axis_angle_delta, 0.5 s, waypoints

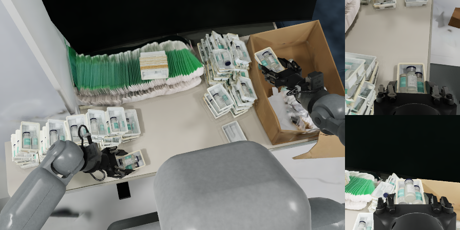R 548 -412 229, 85 19 -50, 22 -98 0, 60. L 378 92 47, 8 -60 -80, -99 -13 0, 60. Camera -18 38 1350, 38 -9 -92, -23 -97 0

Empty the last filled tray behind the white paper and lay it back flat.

right position: 3.1 -6.0 -3.7; rotation: 0.00 -0.02 -1.00 9.6; gripper: 5.8
left position: 0.7 -7.9 0.0; rotation: 0.00 0.00 -1.00 12.2; gripper: 5.7
